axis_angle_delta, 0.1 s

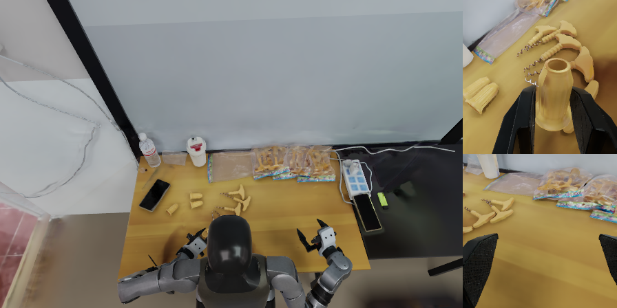R 170 -277 181, 89 38 -26, 39 -92 -2, 82. L 193 105 81, 79 -55 -29, -62 -69 -37, 25. Camera -163 -10 1152, 57 1 -82, -2 -100 -2

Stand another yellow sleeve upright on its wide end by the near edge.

right position: 0.0 0.0 0.0
left position: -2.0 0.5 -0.6; rotation: -0.69 0.21 0.69 10.5; gripper: 1.4
